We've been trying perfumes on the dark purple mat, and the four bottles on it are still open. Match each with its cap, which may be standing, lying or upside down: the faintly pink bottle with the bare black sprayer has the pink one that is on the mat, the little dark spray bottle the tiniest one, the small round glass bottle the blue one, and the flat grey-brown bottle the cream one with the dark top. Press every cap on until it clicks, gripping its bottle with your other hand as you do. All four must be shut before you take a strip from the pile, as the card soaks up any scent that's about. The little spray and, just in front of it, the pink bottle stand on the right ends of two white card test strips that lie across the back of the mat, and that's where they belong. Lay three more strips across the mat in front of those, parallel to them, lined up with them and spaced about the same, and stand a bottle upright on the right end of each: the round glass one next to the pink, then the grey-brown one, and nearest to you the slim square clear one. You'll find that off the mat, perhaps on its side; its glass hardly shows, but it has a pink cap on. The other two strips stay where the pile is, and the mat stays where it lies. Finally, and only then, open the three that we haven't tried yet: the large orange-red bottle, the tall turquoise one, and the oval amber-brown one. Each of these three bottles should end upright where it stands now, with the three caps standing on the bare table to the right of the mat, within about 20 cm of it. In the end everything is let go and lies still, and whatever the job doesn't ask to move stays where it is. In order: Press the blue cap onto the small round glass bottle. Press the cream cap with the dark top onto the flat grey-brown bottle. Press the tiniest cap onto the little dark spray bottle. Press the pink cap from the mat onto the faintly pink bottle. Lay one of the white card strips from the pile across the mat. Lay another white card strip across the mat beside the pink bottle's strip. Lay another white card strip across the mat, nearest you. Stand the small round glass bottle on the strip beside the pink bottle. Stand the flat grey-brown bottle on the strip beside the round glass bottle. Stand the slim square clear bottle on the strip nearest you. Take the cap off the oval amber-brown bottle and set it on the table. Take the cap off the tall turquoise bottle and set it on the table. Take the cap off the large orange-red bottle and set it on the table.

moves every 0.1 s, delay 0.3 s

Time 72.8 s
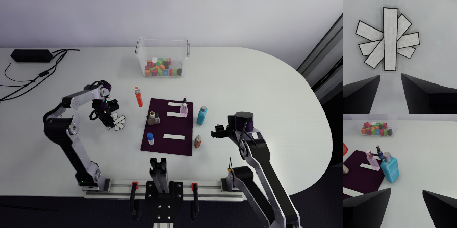C559 R552679343489571570599500516050 L411711360486599491565503424035

L500514497
L500508498
L500504498
L500501499500501500466
L500501499500501500466
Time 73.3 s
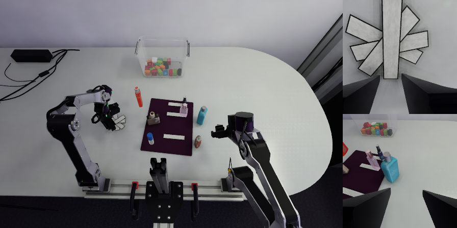C559 R552679343489571570599500516050 L410719360485598490565502424035

L500500499500501500479
L500500500500501500479
L500500499500500500479
L500493499
L500485499
